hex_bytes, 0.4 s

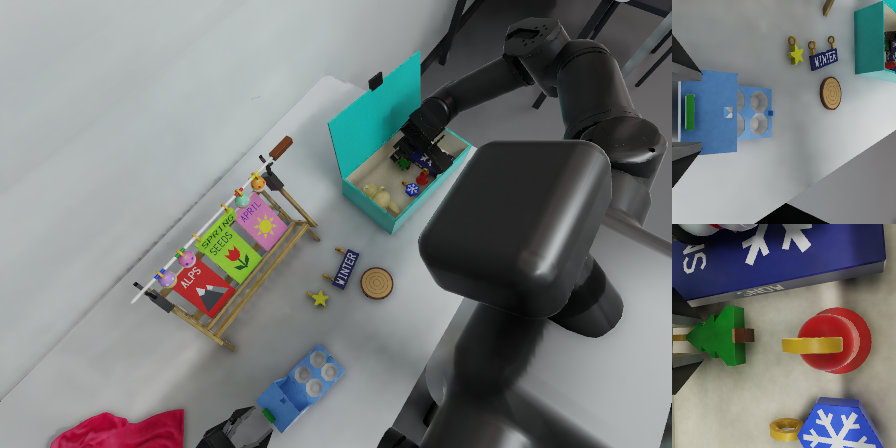R 193 961 706, -24 95 22, -70 -1 -72, 20. L -155 824 -39, 54 66 53, 70 0 -71, 47. Camera 989, 0 90 44, 100 0 0

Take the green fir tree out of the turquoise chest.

8017FE81A80C7FB7F8FFF8008008008008008008ED
